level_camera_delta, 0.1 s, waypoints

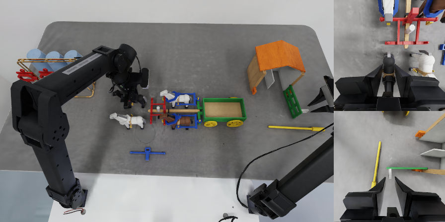R 529 637 311, -37 93 3, -6 -5 100, 23. L -136 657 372, 20 98 -1, -1 0 -100, 31. Camera 717, -2 90 43, 100 2 0

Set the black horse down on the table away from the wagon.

R499501500499501501499 L500500500500499501487
